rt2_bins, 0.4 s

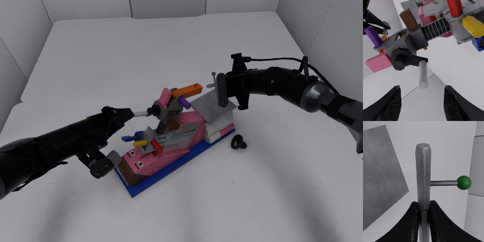R 536 -130 205, 72 32 -62, 62 12 77, 11. L 388 140 244, 68 -63 -37, 13 60 -79, 41. Camera 7 37 688, 63 -5 -77, -8 -100 0

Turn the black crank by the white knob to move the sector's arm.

0 123 136 129 127 127 130 255 128 128 128 128 128 128 148
